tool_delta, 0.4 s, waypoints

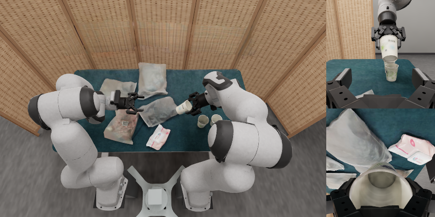R 152 935 520, -71 70 0, 1 0 -100, 67. L -113 931 545, 100 0 1, 1 0 -100, 85. Camera 1141, 1 88 48, 100 -1 0

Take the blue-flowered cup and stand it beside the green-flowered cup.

R544519495500537500499 L500500500500500500501
